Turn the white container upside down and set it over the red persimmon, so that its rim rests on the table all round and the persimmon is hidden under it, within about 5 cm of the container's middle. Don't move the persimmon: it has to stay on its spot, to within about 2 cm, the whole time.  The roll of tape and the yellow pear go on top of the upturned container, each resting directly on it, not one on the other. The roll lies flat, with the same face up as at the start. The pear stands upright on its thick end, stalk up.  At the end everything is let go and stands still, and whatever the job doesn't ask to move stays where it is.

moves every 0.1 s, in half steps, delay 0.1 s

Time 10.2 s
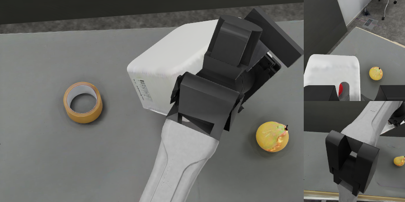C563 R542661346549563560563522426017

R508544575577500551490
R493532564578496537490
R489514563584494526490
R487502561585494518490
R489498559581492515490
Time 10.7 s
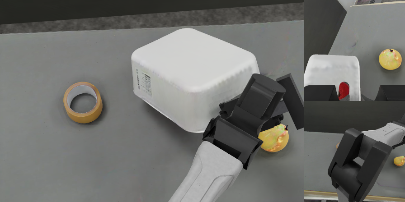C563 R546695349535566567543553427017

R494500556575492511490
R496504550569492510490
R499510548560492507490
R497524544550492506490
R495524542542490503490
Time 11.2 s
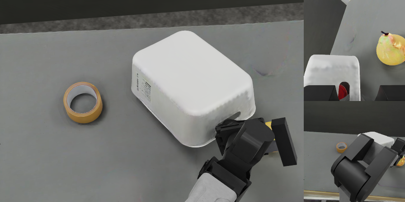C563 R545715350531554578535570438017

R494520540540490503490
R491532529530492503490
R488550517519494506490
R485548510511494507490
R483546504505494509490
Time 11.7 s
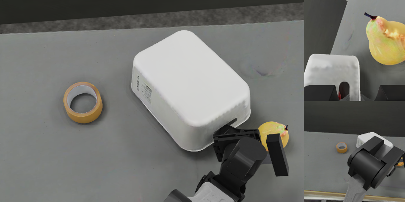C563 R545728353529544585534579448017

R486532500501496506490
R484526496499496506490
R485522494497496506490
R485522494497496508490
R485520494497496508490
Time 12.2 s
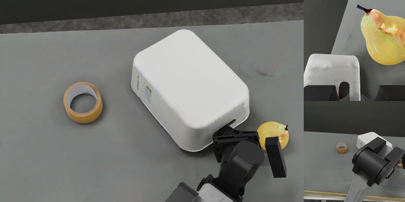C563 R545729354528542586534580450017

R485520494497496508490
R485520494495496507490
R487518494495496506490
R487516494496496504490
R489514495496496504490
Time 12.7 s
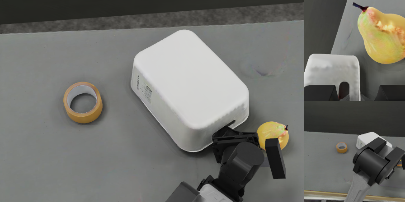C563 R545730354528542587533580451017

R489512495496496504490
R491510495
R491510495
R493510495
R494508495
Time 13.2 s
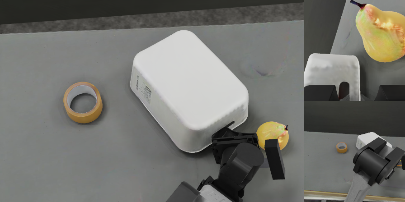C563 R545731353527542587533581451017

R496508496
R496508498
R498506498
R498506498
R498506498
R498506498
R498506498
R498506498
R500504498
R500504498
R500504498
R500504498
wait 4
R499502494498498500532
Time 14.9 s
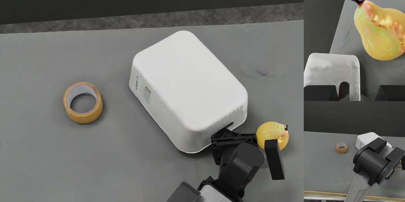C563 R544731353526543587532581450017

R497500488496496500532
R506502468492496501529
R515498455490498501508
R524506428475504503500
R532508409464510502500
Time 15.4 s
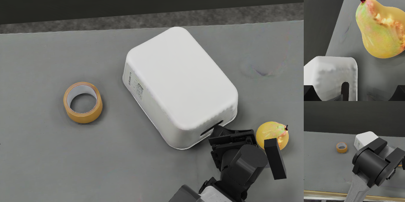C563 R543732350521547586537578449045

R521454436470504484500
R511398473483496470500
R474364515497482455500
R450332553514470445500
R423326578523458438500
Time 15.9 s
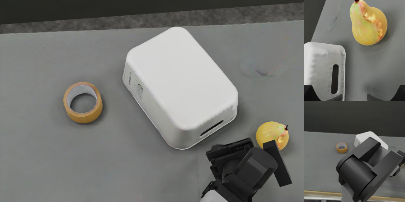C563 R539728338518564575547561436046

R412336583527456437500
R406354584529454437500
R402366585531454439500
R395378591535452440500
R388384596539452440500
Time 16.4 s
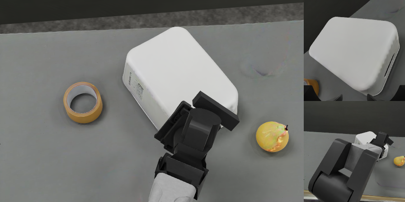C563 R512714346503562579585540466046

R384396600541450444500
R380408603542450448500
R386430604541456456500
R390456600538462466500
R407470590535472476500
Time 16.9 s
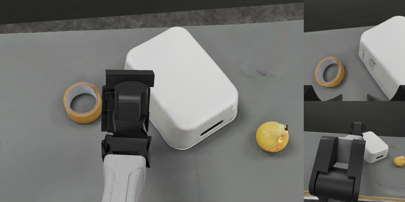C563 R482713355484562577599512511046

R420470588536480486500
R454442583541494497500
R478418584546504503500
R495400584547510509500
R496396584547512511500
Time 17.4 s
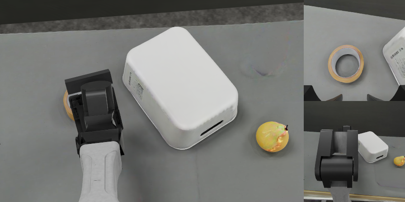C563 R470723355478568570596501529046

R499398580547514513500
R497402578545514513500
R496410572543512513500
R495420560537510512500
R495434548531506510500
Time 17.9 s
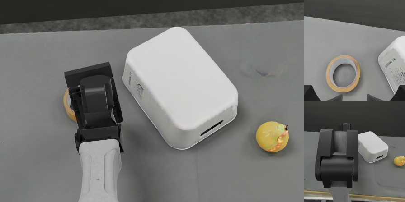C563 R470718361479562576596500526046

R494448536525504507500
R495458526520500504500
R498466520516500502500
R498478514512498501500
R497488508506498501500
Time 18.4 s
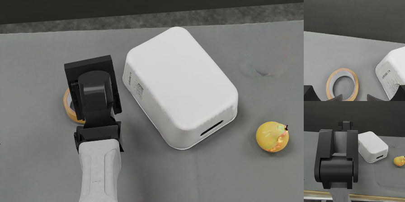C563 R470712365479553582597501524046

hold
R500504498
R500504498
R500506496
R500506498
R500506498
R500504498
R500504498
R500506498
R500504498
R498510518502500500500
R496514538508500501500
R493542562506500501500
R491572578
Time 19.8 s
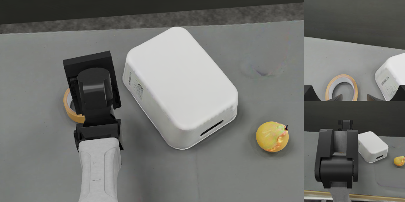C563 R469710369479549585597500524046

R492592568
R494594554
R497588526498500500500
R499582512498500500500
R499554506
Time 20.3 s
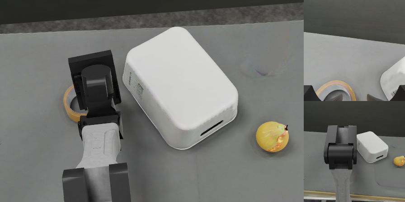C563 R468726378479552583597501524046

R500538502
R500532498
R501534494
R501536492
R501538490494500499500
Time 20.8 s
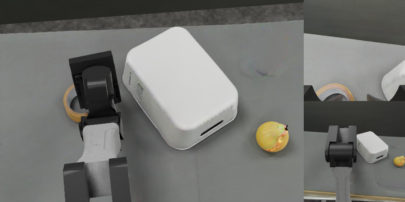C563 R468727380479549585597500524046

R501538488492500499500
R501530488494500499500
R501514494
hold
R500492504
